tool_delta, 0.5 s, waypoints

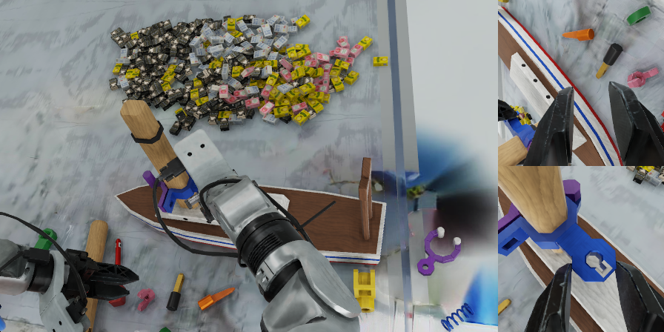R -186 614 396, -38 70 60, 85 0 53, 30. L -309 624 263, 64 76 11, -73 64 -24, 23. Camera 717, -17 81 56, 98 21 0

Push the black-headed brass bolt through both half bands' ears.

R500500500500500500470 L506504539444493542501
